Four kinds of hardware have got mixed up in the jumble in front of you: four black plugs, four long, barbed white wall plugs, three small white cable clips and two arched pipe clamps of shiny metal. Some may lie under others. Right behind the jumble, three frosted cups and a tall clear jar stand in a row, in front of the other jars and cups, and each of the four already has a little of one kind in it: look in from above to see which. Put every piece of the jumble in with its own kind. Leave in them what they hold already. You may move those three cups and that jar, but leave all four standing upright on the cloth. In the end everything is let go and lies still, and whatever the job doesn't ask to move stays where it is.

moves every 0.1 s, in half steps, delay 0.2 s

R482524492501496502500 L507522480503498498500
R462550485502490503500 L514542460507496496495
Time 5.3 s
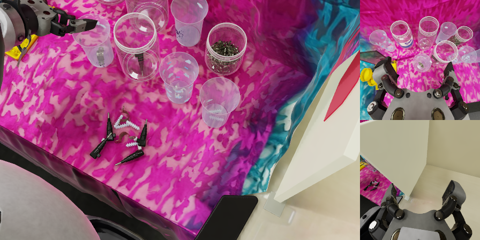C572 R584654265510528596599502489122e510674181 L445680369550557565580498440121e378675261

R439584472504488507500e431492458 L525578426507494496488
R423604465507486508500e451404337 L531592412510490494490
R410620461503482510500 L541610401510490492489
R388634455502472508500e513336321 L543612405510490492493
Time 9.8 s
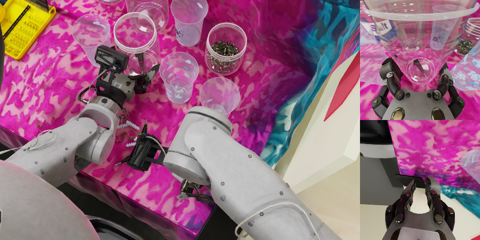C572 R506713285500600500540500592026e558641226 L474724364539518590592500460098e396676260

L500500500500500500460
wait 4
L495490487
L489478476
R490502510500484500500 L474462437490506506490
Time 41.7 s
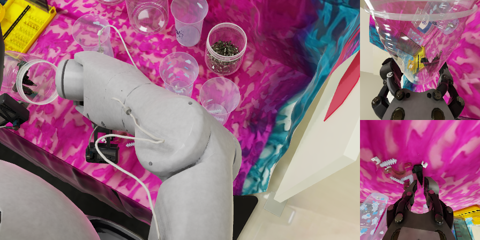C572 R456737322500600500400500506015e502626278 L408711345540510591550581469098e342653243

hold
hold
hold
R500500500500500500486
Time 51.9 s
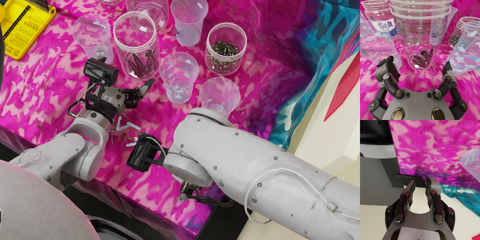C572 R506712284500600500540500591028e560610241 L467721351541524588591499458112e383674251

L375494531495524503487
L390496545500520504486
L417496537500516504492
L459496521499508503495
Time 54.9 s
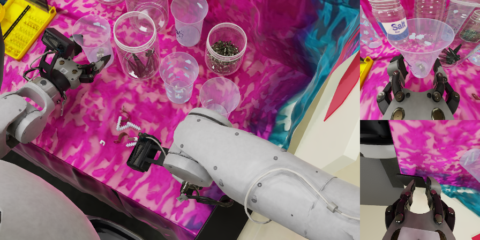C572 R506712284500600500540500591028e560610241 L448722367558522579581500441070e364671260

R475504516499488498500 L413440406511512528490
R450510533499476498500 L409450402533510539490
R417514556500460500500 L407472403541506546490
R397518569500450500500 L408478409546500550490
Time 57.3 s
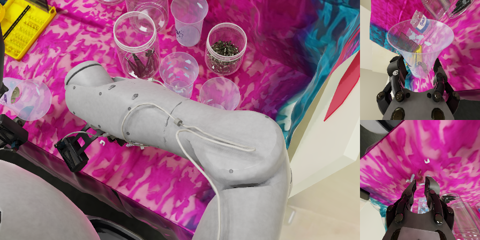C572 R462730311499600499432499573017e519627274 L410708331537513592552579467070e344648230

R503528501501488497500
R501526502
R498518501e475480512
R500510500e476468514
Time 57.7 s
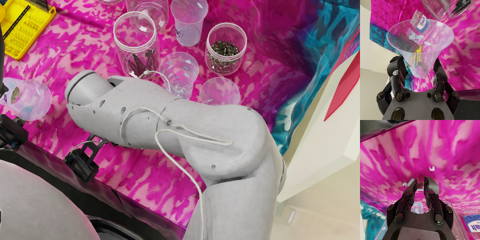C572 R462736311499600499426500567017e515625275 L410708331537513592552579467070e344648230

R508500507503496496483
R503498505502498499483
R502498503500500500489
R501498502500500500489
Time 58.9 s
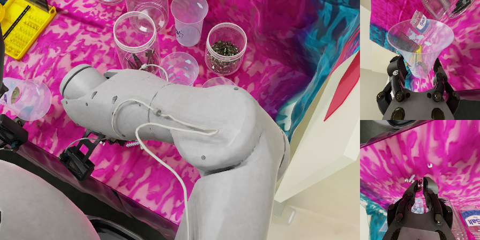C572 R462726311500600500425500567012e514615277 L410708331537513592552579467070e344648230

hold
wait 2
R494478501499514514490
R486456503497528527490
R486430512496544539490
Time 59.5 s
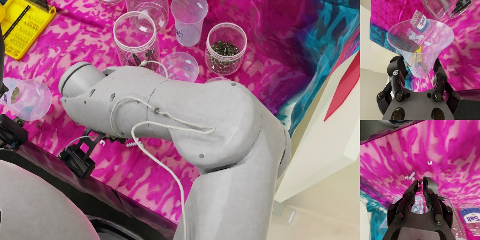C572 R460723310493600499430496571012e519611276 L410708331537513592552579467070e344648230

R484416516496552546490e584466465
R484410516497556548490e588474456
R483410514497556548490
R474418510497558548490
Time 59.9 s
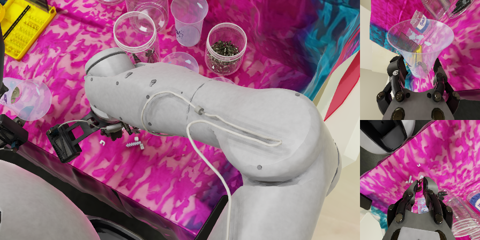C572 R455707313462592504465481592012e533608269 L410708331537513592552579467070e344648230

R470424512496558546490
R460436506496556546490
R454446507497556548490e546566451
R440460504497554548490e529588461
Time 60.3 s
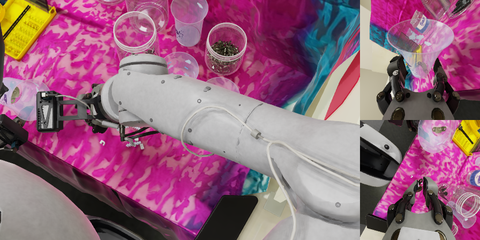C572 R448693316441578522507478597012e544612261 L410708331537513592552579467070e344648230

R429472505495554549490
R417498512496544541490
R412520519495534532490
R423538522496516518490
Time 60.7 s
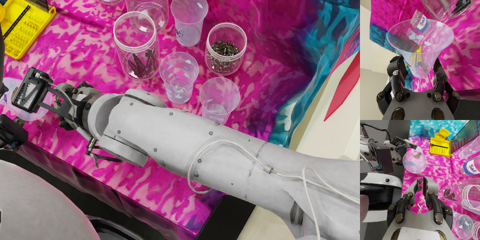C572 R433688320432555549552490585012e544628257 L410708331537513592552579467070e344648230

R435548523497502506490e442562519
R460542522e456544511
R473530513
R486516508
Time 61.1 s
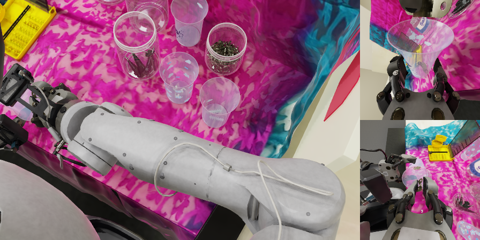C572 R423695324431553550556493583012e536638260 L410708331537513592552579467070e344648230

R493510504
R498506501500500500514
R500504500500500500511
R500502500500500500508
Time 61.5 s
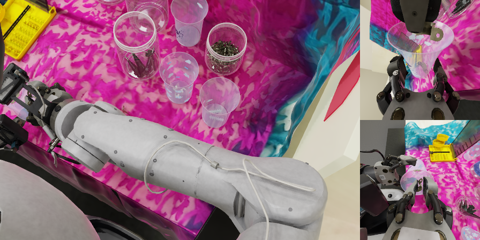C572 R421697325431552550556494583017e533641261 L410708331537513592552579467070e344648230

hold
hold
hold
hold
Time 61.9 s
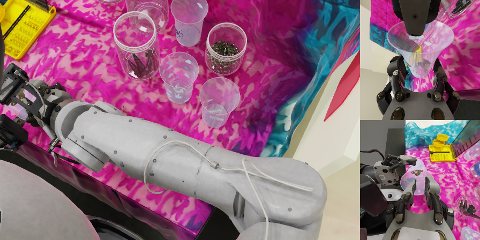C572 R421697325431552551556494583021e533641261 L410708331537513592552579467069e344648230

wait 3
R514482492
R527464483
R551456485505484488500
R567460488509468479500
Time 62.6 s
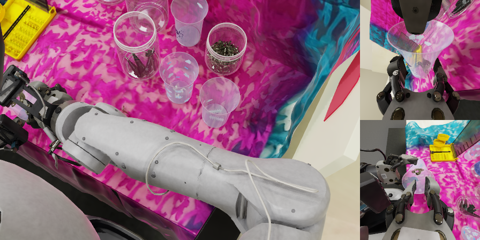C572 R424694322430553548553493585021e537636260 L410708331537513592552579467069e344648230

R569484505513456470500
R561510512515448464500
R558520522517448461500e491454521
R551520522517446461500e481464524
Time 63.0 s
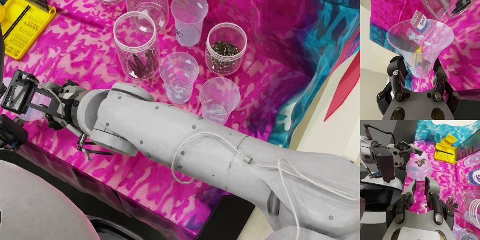C572 R434692320429563530523480595021e541626261 L410708331537513592552579467069e344648230

R546518520515446464505
R546518520515446464505
R547522519515446462500
R545524516515444462500
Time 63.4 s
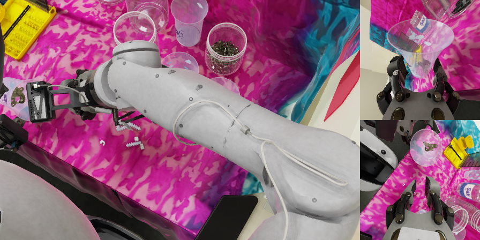C572 R445697322440579510475470592025e537618266 L410708331537513592552579467069e344648230

R543530515515444464500
R543536515514444463500
R544546512514444463500e421452535
R541554512514444463500e413458533
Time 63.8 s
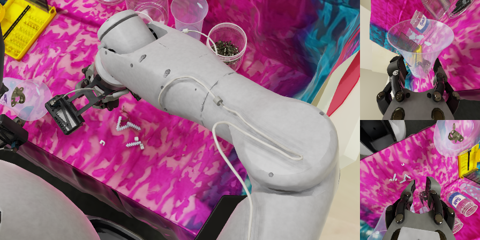C572 R454704324462592498433474569026e526612273 L410708331537513592552579467069e344648230

R545576511516442459500
R538592511514442460500
R527586503508454468500
R516570500507464476500
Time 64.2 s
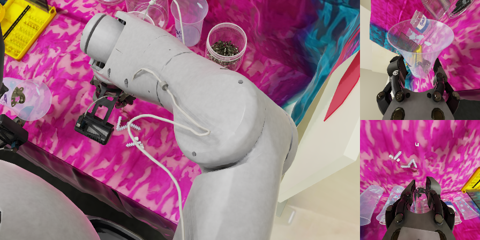C572 R463719327489599498406491533026e512609278 L410708331537513592552579467069e344648230

R507538501505482488500e482528501
R498512497e502516499
hold
hold
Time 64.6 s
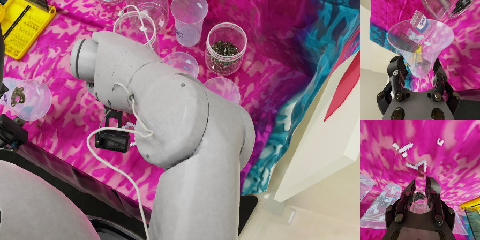C572 R465728327500600500402500518026e503614279 L410708331537513592552579467069e344648230

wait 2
R501518502500496500500
R499536503500492500500
R499540498500492500500
R496536497498494501500e499542494
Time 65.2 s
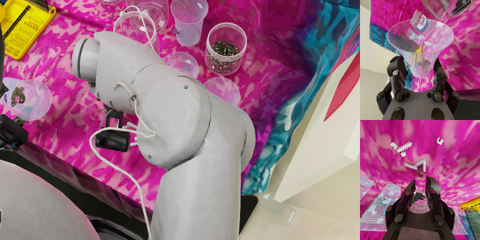C572 R466731328500600500401500515026e503616279 L410708331537513592552579467069e344648230

R498524497e506534494
R495512496
R499504498500500500474
R501500502500500500474
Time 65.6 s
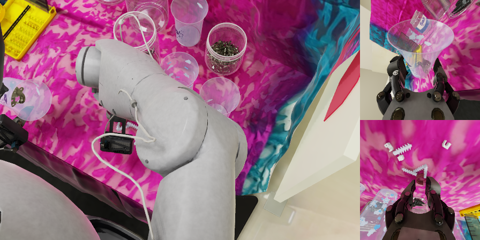C572 R465736327500600500401500513022e503622278 L410708331537513592552579467069e344648230

R500500500500500500482
R498500501500500500482
R498500501500500500482
R500486500
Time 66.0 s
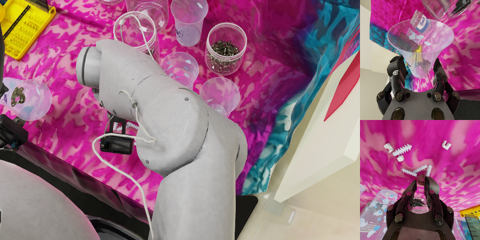C572 R466736327500600500401500513019e503622278 L410708331537513592552579467069e344648230

R499472498
R499450503
R502436503e532464500
R502458503e527480499
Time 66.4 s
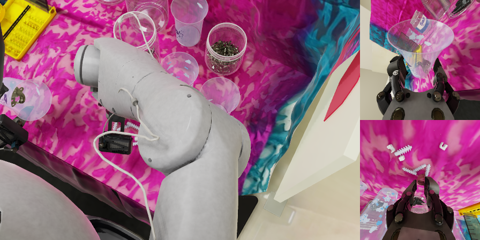C572 R465729327500600499401500512019e505619279 L410708331537513592552579467069e344648230

R499486503
hold
hold
hold
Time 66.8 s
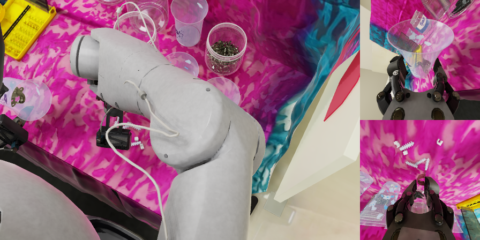C572 R465725327499600499401500515019e509616278 L410708331537513592552579467069e344648230

R494480497496516505490
R488464495493534508490
R480444497491552512490
R476432495485562515490
R471426493485564518490
R473430492485566518490
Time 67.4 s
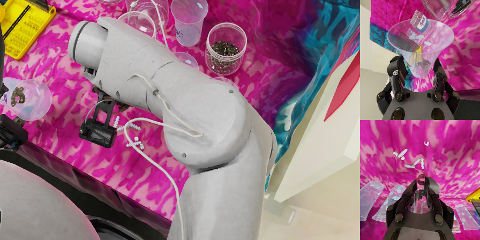C572 R460714325489599492414494551019e512612278 L410708331537513592552579467069e344648230

R480428493483570511490e505418497
R478424489482576512490e514424492
R468426484480580513490e518428488
R464428477478584514490e522430486
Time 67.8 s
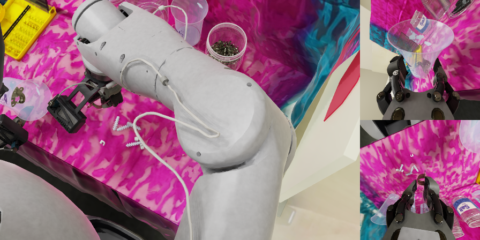C572 R454703323474596490443493582019e516604277 L410708331537513592552579467069e344648230

R454438466477586515490e523438483
R450446459477588515490e527450483
R441462452476584514490e528468484
R435472449478572514490
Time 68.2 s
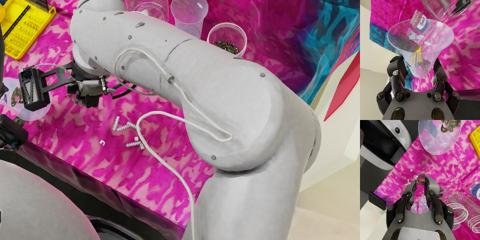C572 R445693320460592495488500599019e518597275 L410708331537513592552579467069e344648230

R426500470486548512490
R423524493490532508490
R431542508493516504490e463564523
R443546516e461570520
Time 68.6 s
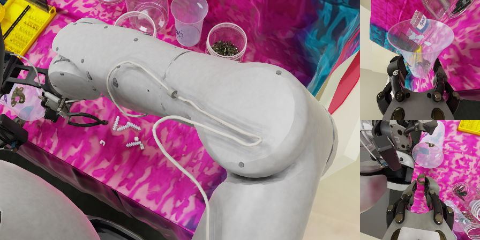C572 R430693316452588504530512595019e518598275 L410708331537513592552579467069e344648230

R460538518
R470528508
R486518503
R494512501e500524500
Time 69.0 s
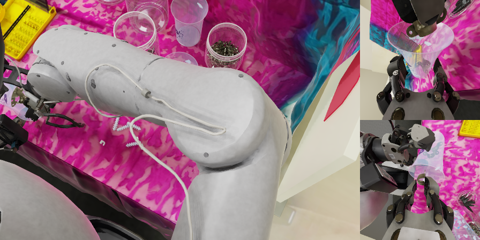C572 R423699319451587504531513594019e513606278 L410708331537513592552579467069e344648230

R497504499500500500514e506520499
R497500499499500503511
R500500500500500500509
hold
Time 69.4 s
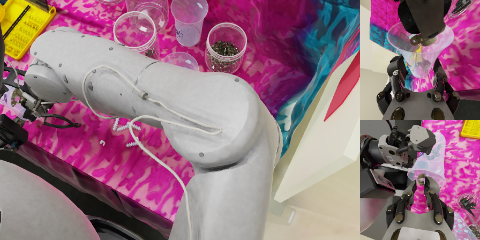C572 R422701319451587504530513594028e512609278 L410708331537513592552579467069e344648230

hold
hold
hold
hold
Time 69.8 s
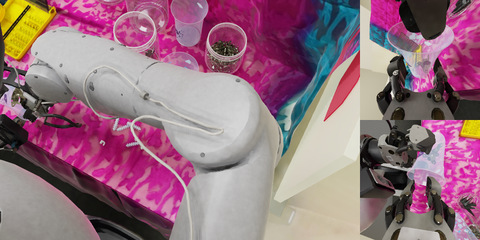C572 R423701319452587504531513594029e512610278 L410708331537513592552579467069e344648230

hold
hold
R514482492
R525464484
R561456473500500496500
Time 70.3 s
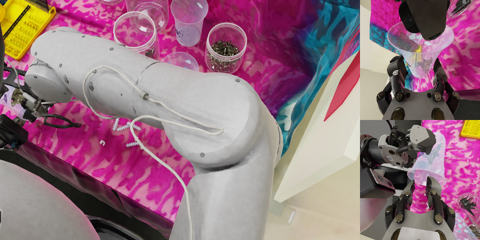C572 R424699317452587503530513594029e516607277 L410708331537513592552579467069e344648230

R588460465500502491500
R615490459500504484500e589480462
R626518455499504478500e584498458
R626530451496504480500 L515498510490504487490e497502504
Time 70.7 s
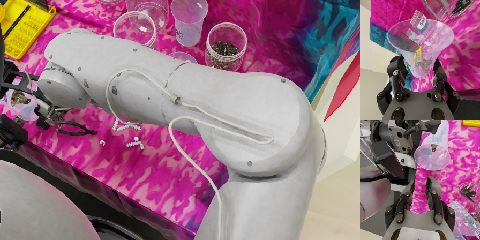C572 R442695310460592504532510594029e527601272 L410708331537513592552579467069e344648231

R628534450496504480500 L530496520478510473490e489502517
R631534452498504476500 L549490539469516460490
R630534450498504476500e563502449 L565490551459518452490
R630532450496504477500e566510445 L579494573456512449490
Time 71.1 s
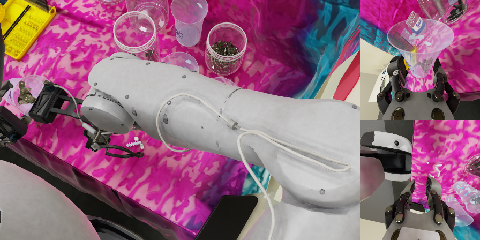C572 R467701300476597503535506593029e541600263 L418710335549523584564556448069e344651236

R627534448496506480500 L587502587455504447490
R627536448497506479500 L590514601462496452490
R628534447496504477500 L591524605466490459490
R605526455496504481500e541510450 L579532593485490469490
